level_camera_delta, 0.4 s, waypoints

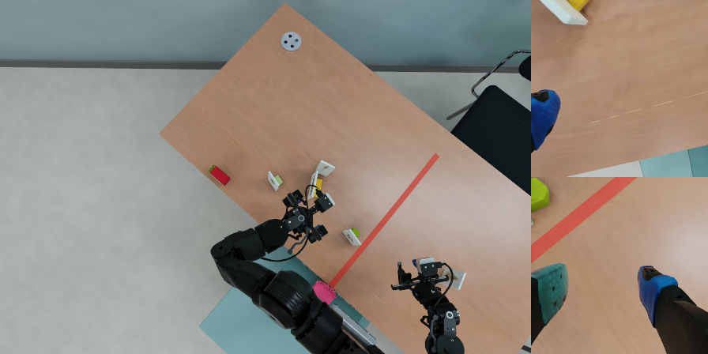R 435 1128 -79, -13 77 62, 99 5 15, 41. L 139 1163 74, 25 96 15, 55 -2 -83, 89. Camera 1277, 0 99 17, 100 0 0

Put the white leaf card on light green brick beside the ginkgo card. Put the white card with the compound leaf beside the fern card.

R366517565500446500501 L389491616494499513501
